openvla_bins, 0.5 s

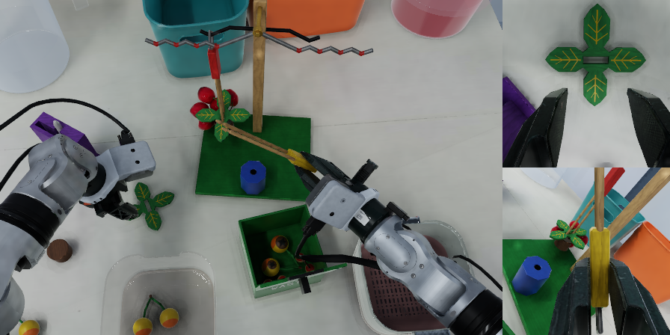R 71 -7 595, -64 -62 45, 56 -78 -27, 12. L -192 52 689, 24 35 90, 43 80 -42, 45. Camera 682, 0 -45 -89

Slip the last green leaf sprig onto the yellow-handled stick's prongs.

128 128 128 128 128 128 0 128 130 132 128 128 130 143
